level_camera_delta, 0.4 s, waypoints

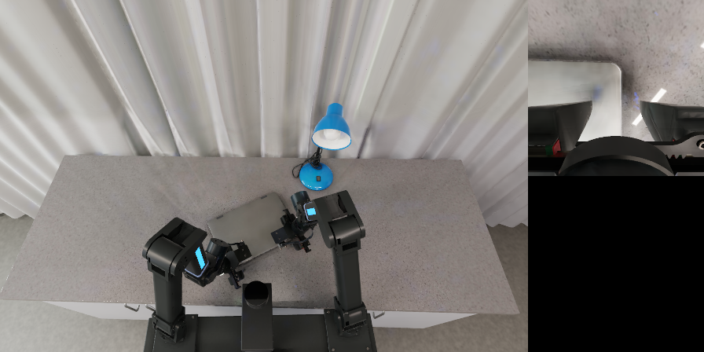R 70 1104 420, -31 95 -2, 43 12 -90, 58. L -114 1102 327, 44 83 34, -44 -13 89, 58. Camera 1129, -2 85 53, 100 2 0

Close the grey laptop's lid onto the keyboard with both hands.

R514461488498500496499 L486458493497500502501
